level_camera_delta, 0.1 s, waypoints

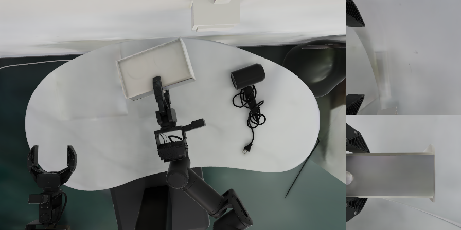R -53 1029 -48, -19 28 94, 22 95 -23, 68. L -414 959 -248, 0 25 97, 100 4 -1, 108. Camera 1166, -1 99 -17, 100 1 0

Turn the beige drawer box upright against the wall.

R505507505501506504459
